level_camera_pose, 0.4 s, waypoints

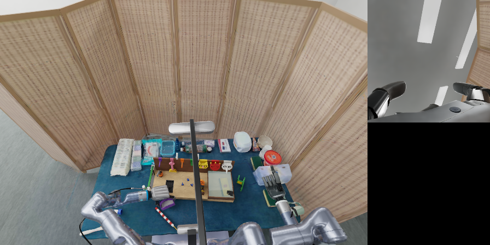R 453 855 448, -5 -84 54, 19 52 83, 67, tips -16 86 133, -23 145 135, -28 81 85, -45 82 78, -63 85 73. L -134 1145 397, 27 93 -25, 93 -18 32, 84, tips 0 74 139, 11 150 148, 16 84 79, 34 90 74, 51 88 66. Camera 1252, -2 73 69, 100 2 0
R613714362495416554519552583067t500500500i500500500m500500500r500500500l500500500 L466786349527593475593482532084t500500500i500500500m500500500r500500500l500500500

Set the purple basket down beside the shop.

R613714362495416554519552583073 L491795352505596474600495502040
